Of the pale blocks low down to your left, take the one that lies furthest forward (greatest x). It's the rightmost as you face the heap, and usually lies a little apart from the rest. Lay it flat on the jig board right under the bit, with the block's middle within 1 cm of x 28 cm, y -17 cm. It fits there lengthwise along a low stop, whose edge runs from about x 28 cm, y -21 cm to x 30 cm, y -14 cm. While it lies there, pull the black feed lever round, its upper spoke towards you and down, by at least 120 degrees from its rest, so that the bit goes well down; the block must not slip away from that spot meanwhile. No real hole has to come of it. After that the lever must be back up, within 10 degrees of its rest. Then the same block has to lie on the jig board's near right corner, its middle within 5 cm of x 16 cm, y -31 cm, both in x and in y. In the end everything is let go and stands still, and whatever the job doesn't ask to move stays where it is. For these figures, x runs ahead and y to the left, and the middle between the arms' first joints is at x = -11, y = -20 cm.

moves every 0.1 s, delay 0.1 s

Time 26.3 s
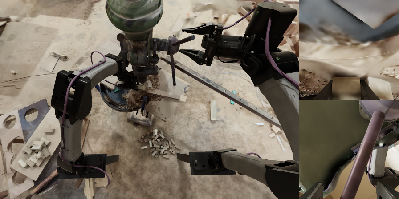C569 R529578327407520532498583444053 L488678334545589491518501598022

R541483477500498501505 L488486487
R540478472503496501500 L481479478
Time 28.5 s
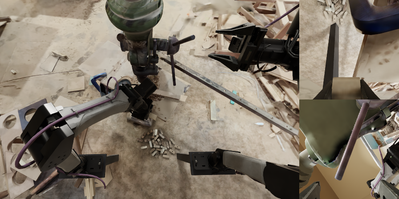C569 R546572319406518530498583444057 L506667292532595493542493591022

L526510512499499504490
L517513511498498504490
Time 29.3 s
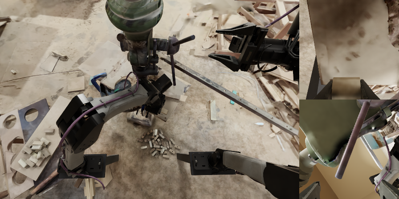C569 R546572319406518530498583445057 L519672300530595495542491590022

L503512502498499503490
L502510500498499502490
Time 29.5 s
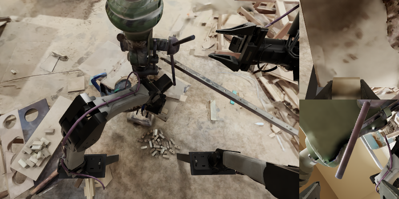C569 R546572319406518530498583445057 L519673301530595495542492590022

L501511500498499502490
L502511501
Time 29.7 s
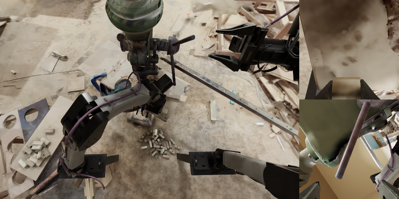C569 R546572319406518530498584445057 L519674301529596495542492590022

L502511501
L502509501
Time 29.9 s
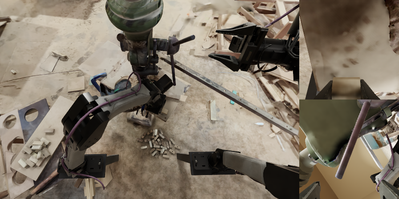C569 R546572319406518530498583445057 L519675301528596494542493590022

L502506501
L502504501
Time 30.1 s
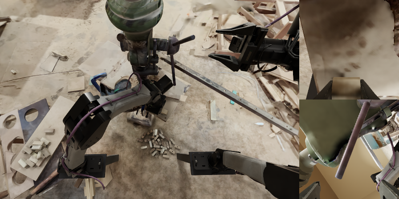C569 R546572319406518530498583445057 L519676301528596493542494590022

L502504501
L501504500
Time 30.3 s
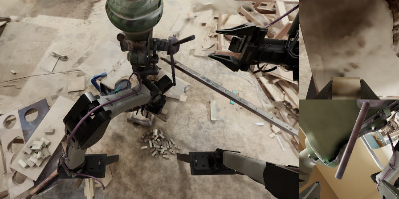C569 R546572319406518530498583445057 L519676301528596494542494591022

L501503500
hold
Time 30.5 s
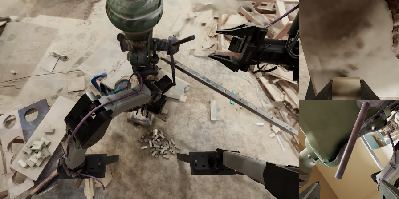C569 R546572319406518530498583445057 L520676301528596493542494591022

hold
hold
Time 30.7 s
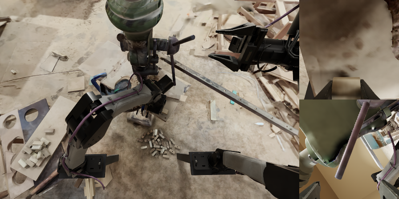C569 R546572319406518530498583445057 L520676302528596493541494591022

hold
L500500499500500500524
L500500499500500500524
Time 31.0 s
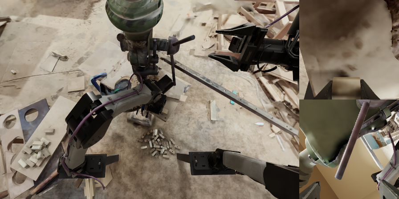C569 R546572319406518530498583445057 L520676302528596493541494591024

L500500499500500500520
hold
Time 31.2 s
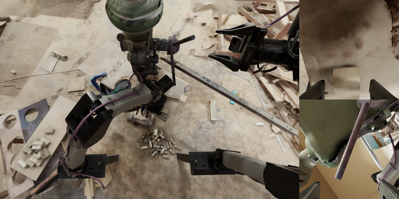C569 R546572319406518531498583445057 L520676302528596493541494591045

hold
hold
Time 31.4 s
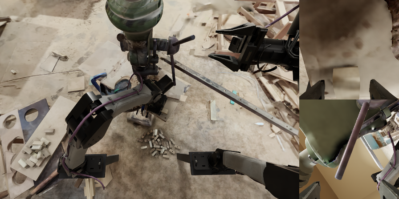C569 R546572319406518531498583445057 L520676301528596493541494591045

L499493499
L498487499
L495474498
L493462496
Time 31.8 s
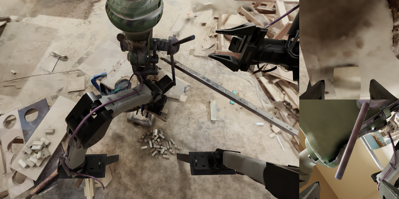C569 R546572319406518531498583445057 L520676301527596493541495591045

L487450488
L484439482
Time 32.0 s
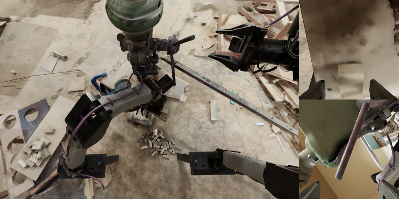C569 R546572319406518531498583445057 L519674301526596492541496591045

L482440478
L480452475
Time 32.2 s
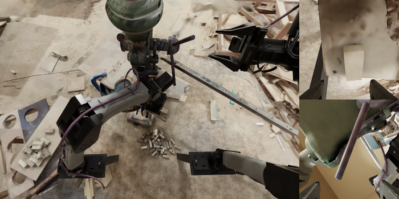C569 R546572319406518531498583445057 L518664299529596494541493591045

L481474480
L485490486497500503500
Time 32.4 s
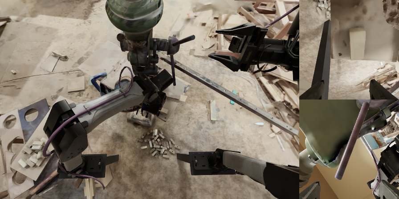C569 R546572319406518531498583445057 L517657296530595495541491591045

L488497492498500503500
L491497494
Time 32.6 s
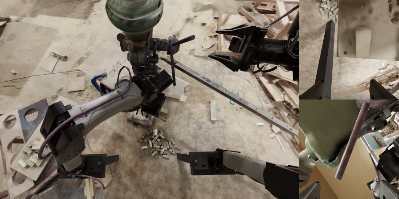C569 R546572319406518531498583445057 L516656295529595494542493591045

L492496495
L492496495
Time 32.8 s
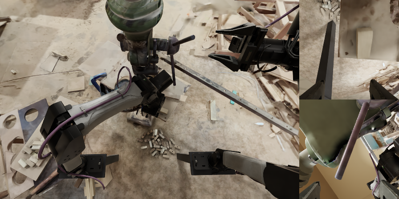C569 R546572319406518531498583445057 L515656295529596494542494591045

L493495496
L496494498
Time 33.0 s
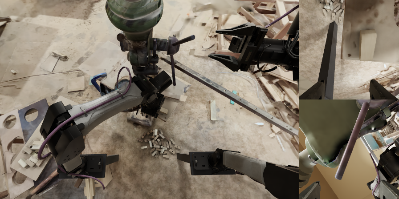C569 R546572319406518531498583445057 L514657294527596493542495591045

L499494500
L500497501
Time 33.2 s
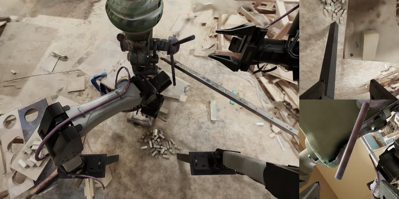C569 R546572319406518531498583445057 L514655293528596493542495591045

hold
hold
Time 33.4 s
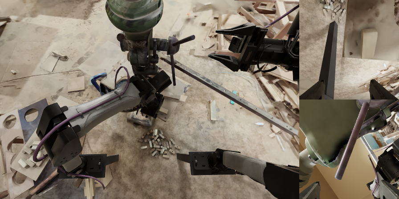C569 R546572319406518531498583445057 L514655293528596493542494591045

hold
hold
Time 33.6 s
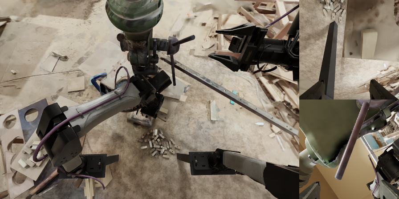C569 R546572319406518531498583445057 L513655293528596493542494591045

hold
hold
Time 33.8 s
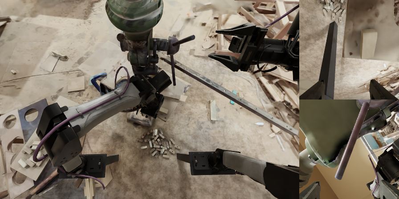C569 R546572319406518531498583445057 L513655293528596493542494591045

hold
hold
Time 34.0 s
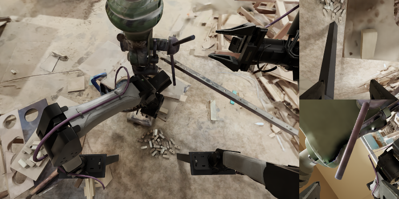C569 R546572319406518531498583445057 L513655293528596493542494591045

hold
hold
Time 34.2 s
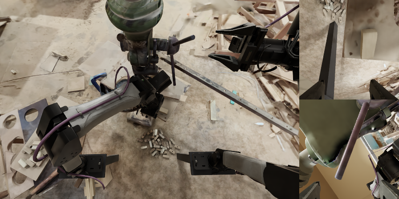C569 R546572319406518531498583445058 L513655293528596493542494591045

hold
hold
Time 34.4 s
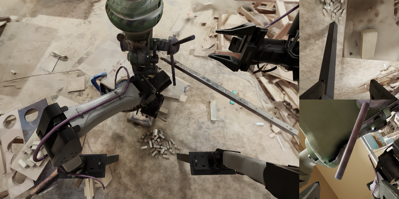C569 R546572319406518531498583445058 L513655293528596493542494591045

hold
hold
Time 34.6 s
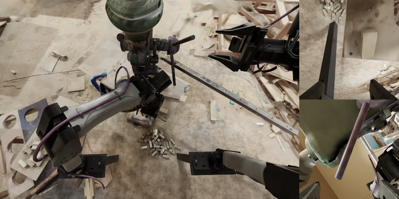C569 R546572319406518531498583445058 L513655293528596493542494591045

done
